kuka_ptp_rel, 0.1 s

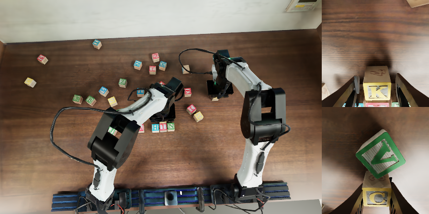R joints 3 124 90 -57 0 4, 406 -223 26, -2 0 -100, 0 -100 0, 29. L joints -37 120 84 -54 -1 -37, 310 18 26, -1 1 -100, 3 -100 -1, 49. Camera 22 31 908, 36 -1 -93, -4 -100 -1

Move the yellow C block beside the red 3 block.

R: PTP_REL {A1 -0.07, A2 -0.85, A3 2.16, A4 -2.31, A5 -0.20, A6 -0.07}
R: GRIP(13.8)
L: PTP_REL {A1 -0.01, A2 -0.79, A3 2.11, A4 -2.70, A5 -0.04, A6 -0.04}
L: GRIP(49.9)
